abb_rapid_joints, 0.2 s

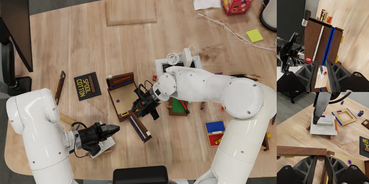R joints -147 69 120 -99 65 -21 35, 362 2 163, -20 59 -78, 85 50 17, 13. L joints 152 77 -73 -122 -1 -6 81, 303 83 165, 29 -90 -32, -28 24 -93, 13. Camera 16 -1 1169, 40 -2 -91, -7 -100 -1
T_ROB_R: MoveAbsJ [-146.7,68.8,120.2,-98.9,64.8,-21.1,35.5], vmax, fine, tool0;
T_ROB_R: g_MoveTo 12.9;
T_ROB_L: MoveAbsJ [152.2,77.2,-72.6,-122.2,-0.6,-5.8,81.2], vmax, fine, tool0;
T_ROB_L: g_MoveTo 13.2;

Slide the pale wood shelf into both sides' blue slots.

T_ROB_R: MoveAbsJ [-143.9,65.3,118.5,-105.2,72.3,-11.7,28.5], vmax, fine, tool0;
T_ROB_R: g_MoveTo 0.0;
T_ROB_L: MoveAbsJ [144.0,74.5,-68.3,-120.1,-4.6,-27.1,73.1], vmax, fine, tool0;
T_ROB_L: g_MoveTo 14.1;
